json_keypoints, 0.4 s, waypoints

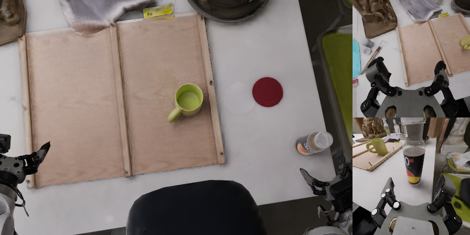R 196 -404 73, 96 26 -10, 26 -96 0, 113. L 361 349 227, 80 -21 -56, -26 -97 -1, 120. Camera 189 -1 1284, 15 -3 -99, -17 -99 0
{"right": {"points": [80.5, -435.1, 84.5, 178.2, -339.5, 73.0, 213.3, -467.7, 72.6]}, "left": {"points": [264.8, 373.6, 294.3, 342.9, 281.0, 226.2, 379.0, 416.5, 227.6]}}

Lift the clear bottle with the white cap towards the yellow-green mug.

{"right": {"points": [137.6, -417.6, 78.0, 240.6, -341.3, 67.1, 265.1, -430.9, 66.3]}}
